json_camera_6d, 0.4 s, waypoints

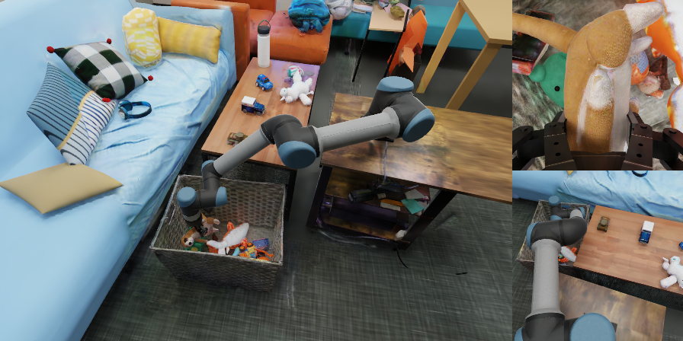R -274 287 1274, 0 65 76, 79 46 -40, 46. Camera 880, 0 -65 -76
{"arm": {"position": [-0.274, 0.287, 1.274], "rotation": [0.610, -0.599, 0.519, 0.793, 0.464, -0.395], "gripper": 0.046}}

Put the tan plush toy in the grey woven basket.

{"arm": {"position": [-0.274, 0.287, 1.274], "rotation": [0.610, -0.599, 0.519, 0.793, 0.464, -0.395], "gripper": 0.085}}
